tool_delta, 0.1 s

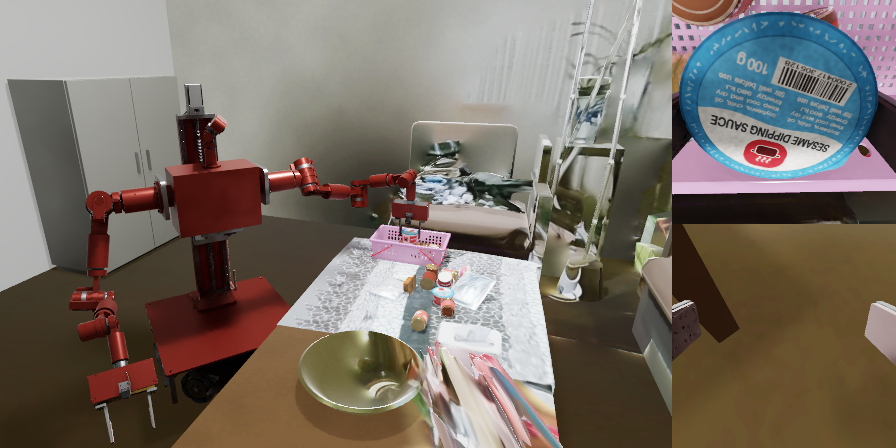R -537 914 909, 36 67 -65, -88 0 -48, 94. L 346 757 1928, 6 99 16, -93 0 36, 80. Base. Head 74 42. Camera 847, 0 34 94, 100 0 0

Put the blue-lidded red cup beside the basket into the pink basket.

R500500500500500500500 L500500500500500500514 B500500500
